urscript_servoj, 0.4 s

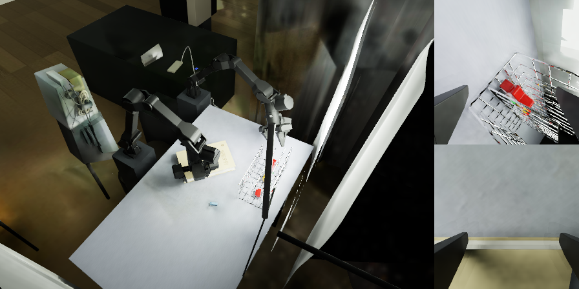R joints 6 109 75 -52 5 46, 357 -225 34, 7 -8 -99, -64 -77 1, 86. L joints -9 134 109 -25 25 -74, 577 91 78, 51 -50 -70, 63 -34 70, 86. Camera 787 -735 1033, -35 54 -76, 84 53 0
servoj([0.1057, 1.8999, 1.3005, -0.9032, 0.0841, 0.8010]) # right
rq_move(0) # right
servoj([-0.1492, 2.3456, 1.9007, -0.4396, 0.4304, -1.2964]) # left
rq_move(1) # left

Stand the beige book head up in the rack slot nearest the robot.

servoj([0.1256, 1.8606, 1.2559, -0.9029, 0.0811, 0.8597]) # right
rq_move(2) # left
